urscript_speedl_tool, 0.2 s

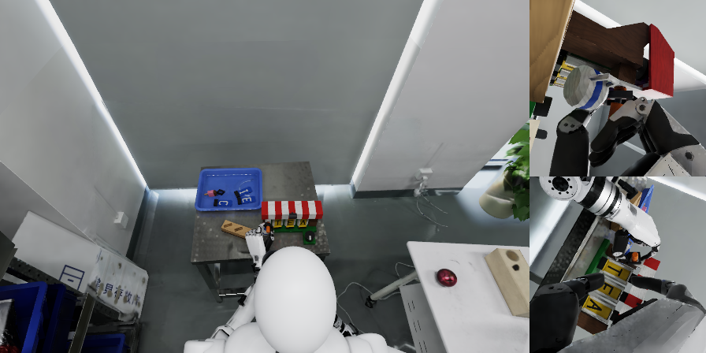R 103 1002 313, -53 32 79, -45 -89 5, 26, tips -4 112 212, -5 156 204, -15 117 145, -33 120 143, -51 125 142. L 12 1013 543, 70 -32 64, -51 -85 14, 32, tips 86 98 177, 88 161 182, 74 120 126, 90 121 117, 107 125 111. Camera 1117, 0 78 63, 100 0 0

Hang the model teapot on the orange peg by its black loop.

speedl(in_tool([0.000, 0.000, 0.000, 0.00, 0.00, 0.00]), a=5) # right
rq_move(178) # right
set_thumb([0.000, 0.000, 0.000]) # right
set_index([0.000, 0.000, 0.000]) # right
set_middle([0.000, 0.000, 0.000]) # right
set_ring([0.000, 0.000, 0.000]) # right
set_little([0.000, 0.000, 0.000]) # right
speedl(in_tool([0.012, -0.011, -0.002, -0.09, -0.07, -0.17]), a=5) # left
rq_move(192) # left
set_thumb([0.000, 0.000, 0.000]) # left
set_index([0.000, 0.000, 0.000]) # left
set_middle([0.000, 0.000, 0.000]) # left
set_ring([0.000, 0.000, 0.000]) # left
set_little([0.000, 0.000, 0.000]) # left
